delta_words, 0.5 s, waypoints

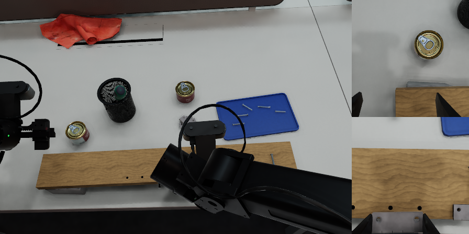R 16 594 230, -3 86 50, 100 1 4, 46. L -352 548 307, 1 88 48, 100 -1 -2, 66. Camera 691, -6 85 53, 100 7 0

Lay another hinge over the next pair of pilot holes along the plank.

R right 5 down 3 near 5 cw 1 tipright 1 close 5 L open 1
